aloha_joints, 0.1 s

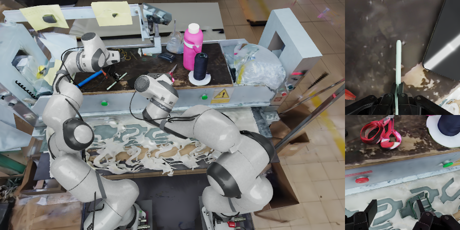R joints -3 -4 37 -118 -31 124 61, 546 0 411, 44 -27 -86, -26 -95 16, 66. L joints -133 -45 116 -72 34 102 28, 729 295 380, 11 -13 -98, -65 -76 3, 6. Camera -133 4 1296, 53 -3 -84, -7 -100 -1
[-2.324, -0.781, 2.018, -1.261, 0.591, 1.778, 0.480, 0.07, -0.057, -0.073, 0.641, -2.055, -0.543, 2.169, 1.069, 0.75]

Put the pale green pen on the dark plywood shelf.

[-2.355, -0.793, 2.038, -1.221, 0.616, 1.786, 0.479, 0.00, -0.030, -0.087, 0.683, -2.145, -0.635, 2.240, 1.086, 0.74]
